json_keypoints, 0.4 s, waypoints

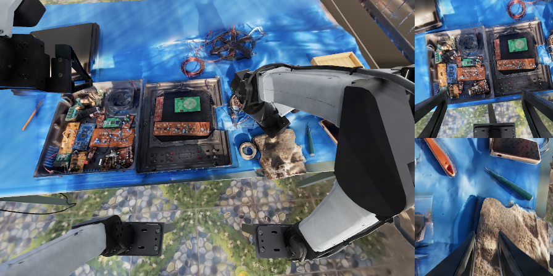R 320 -219 54, 9 -61 -79, -88 -41 22, 31. L 272 269 311, 47 -1 -88, -3 -100 -1, 98. Camera 56 0 541, 42 1 -91, 1 -100 -1
{"right": {"points": [308.3, -145.2, 147.9, 342.1, -208.1, 48.1, 297.3, -229.1, 59.1]}, "left": {"points": [215.2, 269.8, 417.1, 269.9, 209.8, 310.8, 273.4, 328.0, 311.6]}}

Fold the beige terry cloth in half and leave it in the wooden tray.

{"right": {"points": [310.2, -130.6, 99.2, 347.1, -202.0, 6.5, 301.0, -220.4, 16.2]}}
